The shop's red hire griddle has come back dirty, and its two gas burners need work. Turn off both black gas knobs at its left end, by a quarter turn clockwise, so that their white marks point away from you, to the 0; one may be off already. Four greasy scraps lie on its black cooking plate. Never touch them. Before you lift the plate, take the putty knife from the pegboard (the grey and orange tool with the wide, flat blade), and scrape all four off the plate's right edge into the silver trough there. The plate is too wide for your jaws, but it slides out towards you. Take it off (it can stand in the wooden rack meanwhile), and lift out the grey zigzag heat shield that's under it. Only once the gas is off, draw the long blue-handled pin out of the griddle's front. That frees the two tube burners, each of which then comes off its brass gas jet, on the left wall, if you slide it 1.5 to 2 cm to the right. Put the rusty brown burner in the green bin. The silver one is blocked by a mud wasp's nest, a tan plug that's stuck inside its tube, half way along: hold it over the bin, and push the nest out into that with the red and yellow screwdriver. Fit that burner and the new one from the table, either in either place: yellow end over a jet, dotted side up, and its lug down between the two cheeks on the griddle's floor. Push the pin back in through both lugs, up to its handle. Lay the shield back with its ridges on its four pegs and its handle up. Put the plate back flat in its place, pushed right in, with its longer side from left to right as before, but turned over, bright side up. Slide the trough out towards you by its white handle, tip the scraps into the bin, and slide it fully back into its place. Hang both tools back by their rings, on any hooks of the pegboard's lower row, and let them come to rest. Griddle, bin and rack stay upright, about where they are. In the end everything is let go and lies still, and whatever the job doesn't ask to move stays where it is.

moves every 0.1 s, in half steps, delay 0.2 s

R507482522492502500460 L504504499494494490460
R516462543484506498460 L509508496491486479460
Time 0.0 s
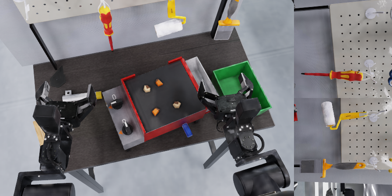C568 R552689346482500598598500518107e587664216 L453680337505506600600501495107e458665197

R517450546488506497460e537500532 L512506495493486480460
R517448548490506499475e548500547 L512508495491486479460e489498493
R512452551486504497489 L512508495489484477463e479498495
R509448546488504497495 L516506496492492483475
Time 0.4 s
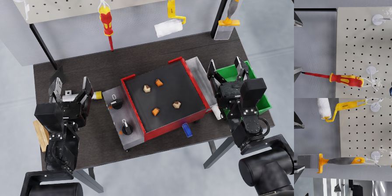C568 R556684353486511598599501514063e590664220 L454682336497512599599489504061e461665197

R515448547488506499500e528496561 L515504498492490482489
R520448552486508498500e532494576 L513508497491484477500
R514448549491504496500 L513506497493486480500e491500504
R512446549490506498500 L511508497491486479500e478498505
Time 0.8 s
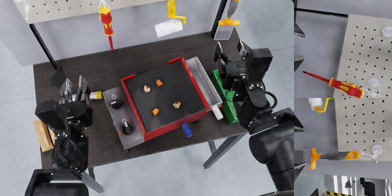C568 R558677362490523597599502510055e595664230 L456683336490519598596476514031e461665196

R520448552484508498500 L511506497490488481500
R516446550490506499500e506484580 L515502500492490482500
R509462529e521484549 L515506498491486477500e504500509
R506488510 L514510495489480470500e503500511
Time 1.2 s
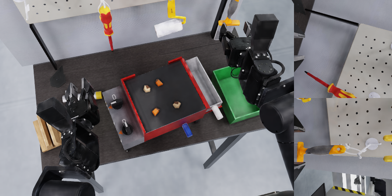C568 R561668371494533594600501506055e595663243 L458685335484528595589463526031e461665197

L519508497487482470500
L521506499487482470500
L517506498487480470500
Re518492509 L517506498488478468500e512500519
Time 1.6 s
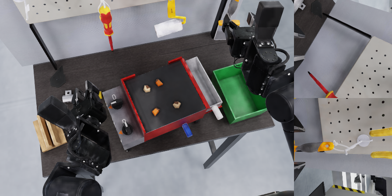C568 R562665373495533594600501505055e598661248 L461689333479540589576449541031e464665199

Re520492509 L517506498488478468500e499500520
L517508498488482472500
L519508499489480470500
L517510498488478468500e498500524
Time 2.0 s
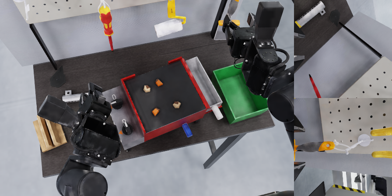C568 R562666373495534594600500505055e600660249 L464691332476554581556440557031e468666202

L519508499487480470500e487498528
L519508499487482472500
Re511494507 L519508499487482470500
Re513494507 L519508499488480468500e493498529
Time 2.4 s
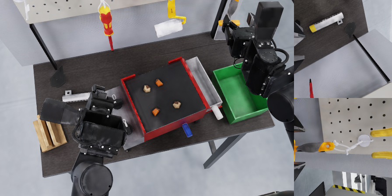C568 R562666373495534594600500505055e600660249 L467694330478567571531436570031e469665206

L518506501489480470500e486496530
L518506501488480472500
L519508499487480472500
L521508499487480470500e490494531
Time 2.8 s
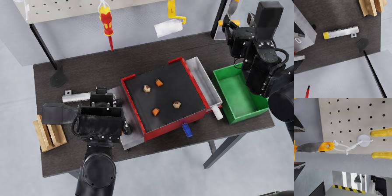C568 R562665373495533594600500505055e602660249 L470696329484577562508438578031e469665211

L518506501487482470500e486494531
L515506500488482472500
L508502502494488484500
L512502501494490484500e487496519
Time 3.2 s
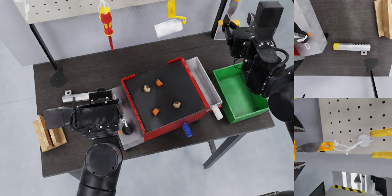C568 R562665373495533594600500505055e602660249 L474699328494586551481449584031e468664217

L513506499491486479500e482494522
L508504500492488483500
L510502501492488483500
Re509496506 L513504499491486479500
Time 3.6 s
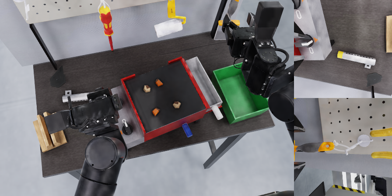C568 R562665373495533594600501505055e602660249 L477701327502589545467458584031e466663220

Re509496506 L512504501493486480500e487494519
L506500501497492489500e484496513
L499498504
hold
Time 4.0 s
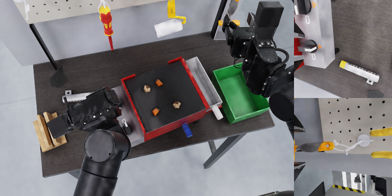C568 R562665373495533594600501505055e603659250 L479702326510591540454468583031e467662223

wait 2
R499510529498502500500 L502510509
R498520557 L503522513
R495518567500504500500 L505526514e481494516
R495518561 L506532518e478492521
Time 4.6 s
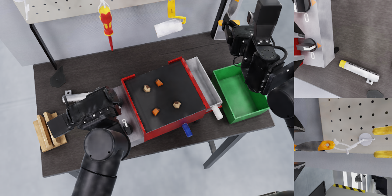C568 R562667377496534594600500504055e602659252 L479704328510591541454468583031e465662224

R492518554 L500536523
R496510532 L503524513500500502484
R497500512 L503506505500500500484
R496498501 L501498502500500498489e493498504
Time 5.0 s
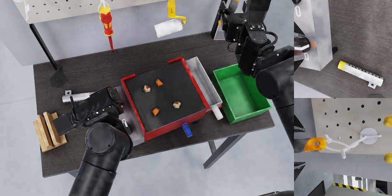C568 R562671388498534594600500502055e598657260 L480710331510591541454468583028e463661227

hold
hold
hold
hold
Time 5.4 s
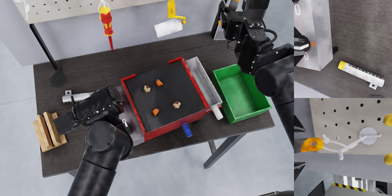C568 R562671389498534594600500502055e597657261 L480711331510591541454468583016e463660228

R500500500500500500460 L502500499504536516500
R500500500500500500460 L502500499508570533500
R500500500500500500460 L492502498508582541500
R500500500500500500475 L490502499509582539500e400464518
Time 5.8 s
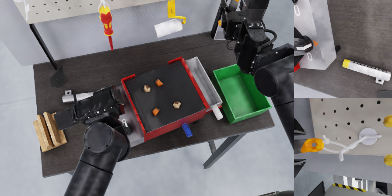C568 R561671389498534594600500502035e597657261 L481710332511590541471463588016e458660228

R500500500500500500477 L487500501510584540500e407456524
R500500500500500500477e512496503 L485498502510584542500
R500500500500500500477e512496503 L486498505510582542500
L486496507512582540500
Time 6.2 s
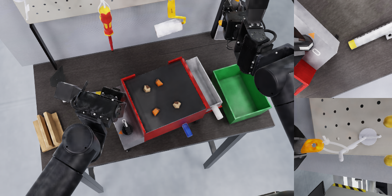C568 R561671389497534594600500503024e597657261 L482711331512591540537458583016e441653231

L488496507512582540500
L490494508510582540500
L491492510506546524500
L491492510504512507500
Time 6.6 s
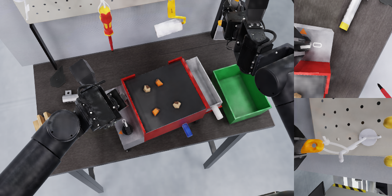C568 R561671389497534594600500503024e598656262 L482711330511591540586471542016e431644238

L498478501502500500514
L499464496500500500514
L500458498500500500510
L499474504
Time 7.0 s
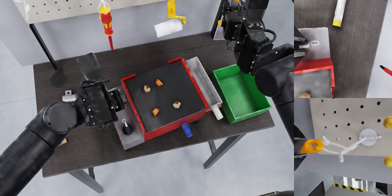C568 R561671389497534594600500503024e598656262 L481708331510591541593477530023e429640241

L500480498e498506491
L502482490e497508487
L505486487
L503490488
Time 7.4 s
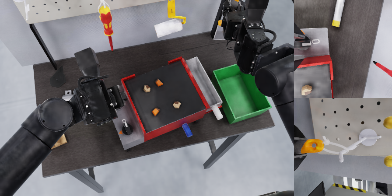C568 R561671389497534594600500503024e598656262 L481703330509591541593477530028e427639241

L501490490
L501488490
L501490490
L502492492
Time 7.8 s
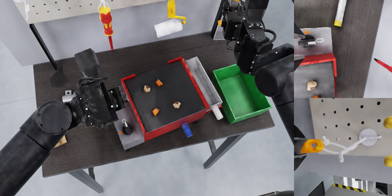C568 R561671389497534594600500503024e598656262 L482701328510591541593477530028e427640239

L501496496
hold
hold
hold
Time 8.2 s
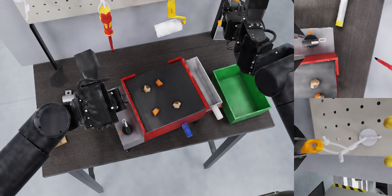C568 R561671389497534594600500503024e598656262 L482699327510591541593477529028e426640238

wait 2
R506492491 L509496482511494488500
R512484485 L518492463520486478500
R517478473 L520500445521482474500
R520478464 L523502444519482474500
R517478449500496500490 L523500442519484474500
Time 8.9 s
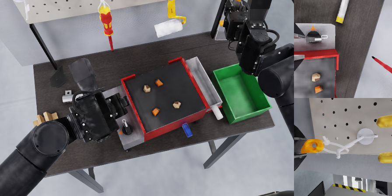C568 R562669387497534594600500503024e600656260 L484697324515585551588465533028e423643229

R514478437500494500490 L523500444521484474500
R505480439499480498490 L523502442519484474500
R493484447499466496490 L525502442519484474500
R493482455500462494490 L526502447519482474500
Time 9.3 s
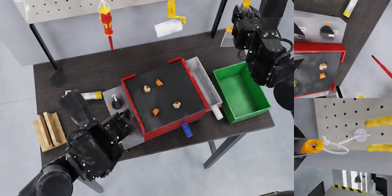C568 R564664377493534594600501508024e607656254 L488694315523571567575443535028e421647212

R488486458497462495490 L528506447519482474500
R486484459497464495490 L533512451519484474500
R483484461498464493490 L539514454517484473500
R477488461498462493490 L541520461517484473500
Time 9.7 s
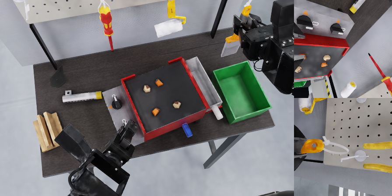C568 R562661369472536589595499531024e618652250 L491693308524556579561428533028e424651199

R473490462499462496490 L544522466519484474500e573530442
R463492466499462496490 L549528471519482474500e585532449
R455494466497462495490 L547532477520482472500
R444496469497462495490 L552534482520484472500
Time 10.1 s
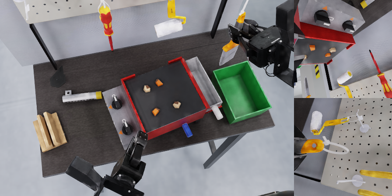C568 R556659360448539576581496558024e628644250 L499695300523536591540412525028e436656187

R439496474499460496490 L553536487519482474500
R432498474499460496490 L557536488519482474500
R430500476499462496490 L557536488519482474500
R428498475499462496490 L554536489519482474500
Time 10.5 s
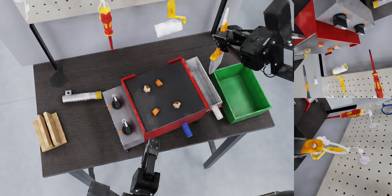C568 R544659353430542557562495579024e631638256 L508700298516516597520403513028e455662182

R427498477499462496490 L553534493519482474500
R427496477499460496490 L532522498510490484500
R426496475499460498490 L515508500e505504520
R426496475499462498490 Le483506518
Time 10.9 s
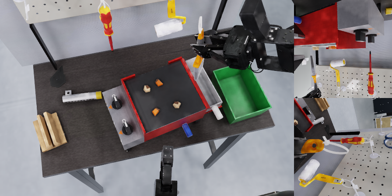C568 R531660348419546536538495592024e628636265 L518706296506500600502400500028e473664184

R426498475499462498490 L505494503
R424496474499460498490 L503494505
R426498475499460498490 L501496502
R425496477499462498490
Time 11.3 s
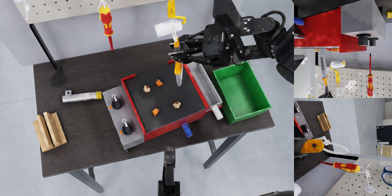C568 R517660342413549511511496599024e620636274 L519707295505500600500400500028e473664186

R426498475499462496490 Le485504519
R430496476501464496490 Le482504522
R441496481500470498490 L503494505
R454496484499476498490 L501496504
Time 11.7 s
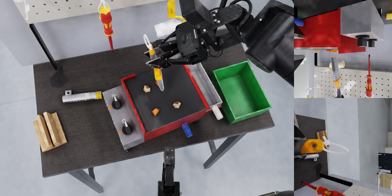C568 R503661337415551487484498599024e608635284 L518708295505501600500400501028e472664187

R473498491498486500490
R477496492500488500490
R478500490500486498490
R474498489500486500490 Le490502516
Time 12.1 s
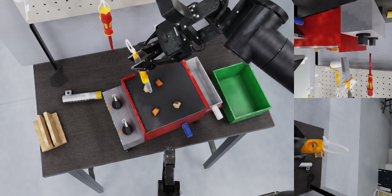C568 R495660335418552475470499596024e600634288 L518707296505500600500400500028e470665189

R479498493500490500490 Le487502519
R483498494500492500490 L503494503
R484496492500490500490 L501496502
R484498492500490500490
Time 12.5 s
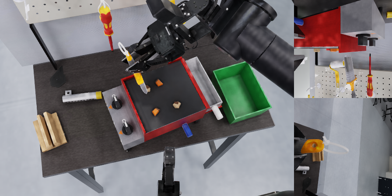C568 R492661334421552469463499593024e595633290 L518707296505500600500400500028e469665191

R481498493500490498490
R487498495500494498490
R493496496 Le493502511
Le493502511
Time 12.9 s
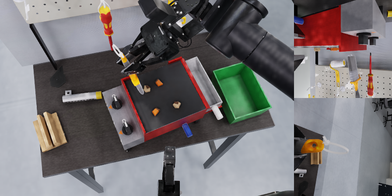C568 R489661333423553464458500591024e591632292 L519707296505500600500400500028e469665191

L504496501
hold
hold
hold
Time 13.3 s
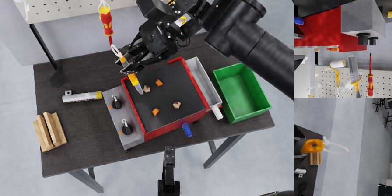C568 R488661332423553464457500590024e591632292 L518707296505500600500400500028e468665192

R499512498498500500490
R497526497497502497490
R495536497
R495538497497502495490
R519524507
R543508517
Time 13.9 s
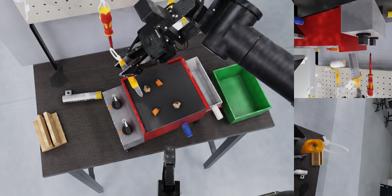C568 R488665332424554464457501591024e590633292 L519707296505500600500400500028e468665192

R560504526
R559502527
R557502527
R557502527
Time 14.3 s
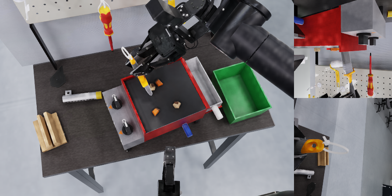C568 R495667335425555463457502590024e593632291 L519707296505500600500400500028e468665192

R559502527
R560502526
R557500527
R557500527
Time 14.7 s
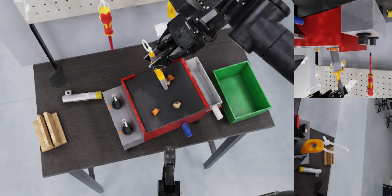C568 R506667340425555463457502590024e598631291 L519707296505500600500400500028e468665192

R557500527
R559500527
R559498529
R559496529
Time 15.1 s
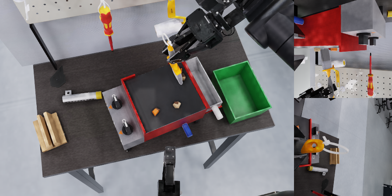C568 R518668345425555463457503590024e601629291 L519707296505500600500400500028e468665192

R524470510
R491444494
R464454470
R456482454
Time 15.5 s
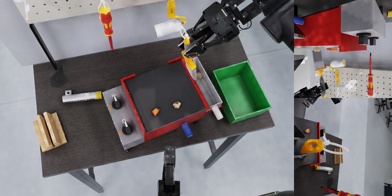C568 R525665347425555463458504591024e604628291 L519707296505500600500400500028e468665192

R453500443
R471504460
R471504460
R462504453
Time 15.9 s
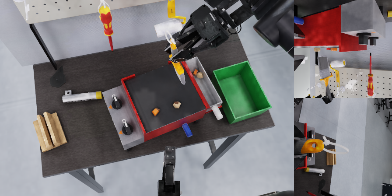C568 R517660340424555464458502591024e607628289 L519707296505500600500400500028e468665192

R451504440
R469504459
R469504459
R460502453
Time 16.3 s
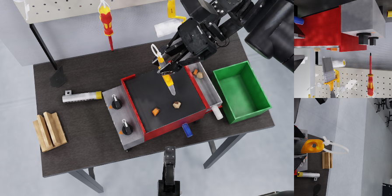C568 R509660331425555464458502591024e608630287 L519707296505500600500400500028e468665192

R450502438
R468502457
R467508459
R460512453
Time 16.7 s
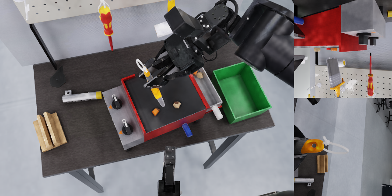C568 R502660322425555464458502591024e607632286 L519707296505500600500400500028e468665192

R456512445
R477528467
R495542488
R523534508
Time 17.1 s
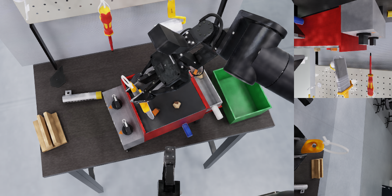C568 R495662314424555464458502591024e605635285 L519707296505500600500400500028e468665192

R545514518
R559504527
R561502528e531496485
R559502527e529498485
